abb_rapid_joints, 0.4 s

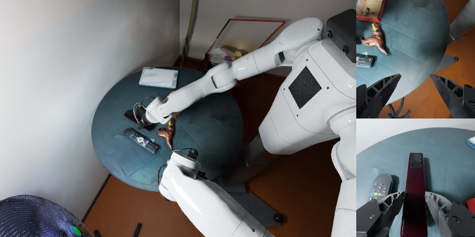R joints -38 -84 34 -49 94 16 -68, 618 -122 33, 51 -29 -81, -50 -87 0, 47. L joints 11 -33 5 -99 -17 13 -70, 366 150 120, -14 -34 -93, -92 39 0, 69. Camera 398 336 753, 3 -57 -82, -100 -5 0
T_ROB_R: MoveAbsJ [-38.5,-84.4,34.3,-48.6,93.5,16.5,-68.1], vmax, fine, tool0;
T_ROB_R: g_MoveTo 46.9;
T_ROB_L: MoveAbsJ [10.6,-32.8,4.7,-99.2,-17.2,13.3,-70.1], vmax, fine, tool0;
T_ROB_L: g_MoveTo 69.1;

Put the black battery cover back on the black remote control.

T_ROB_R: MoveAbsJ [-38.3,-84.7,34.1,-47.6,93.2,16.1,-67.1], vmax, fine, tool0;
T_ROB_R: g_MoveTo 36.5;
T_ROB_L: g_MoveTo 70.4;
